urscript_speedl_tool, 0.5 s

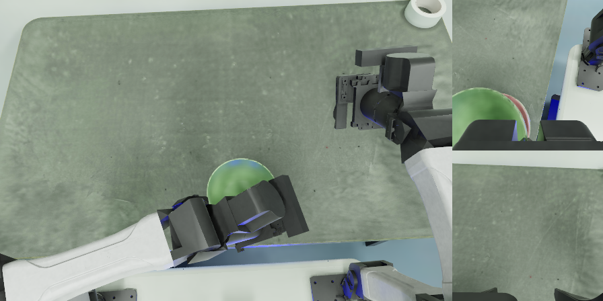R 257 626 354, -7 70 71, 99 0 10, 73. L 44 678 137, 53 81 26, 30 11 -95, 1. Camera 862, -1 92 40, 100 1 0

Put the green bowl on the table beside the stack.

speedl(in_tool([0.000, 0.000, 0.000, 0.00, 0.00, 0.00]), a=5) # right
rq_move(4) # right
speedl(in_tool([-0.019, -0.011, -0.028, 0.01, -0.01, -0.01]), a=5) # left
rq_move(255) # left
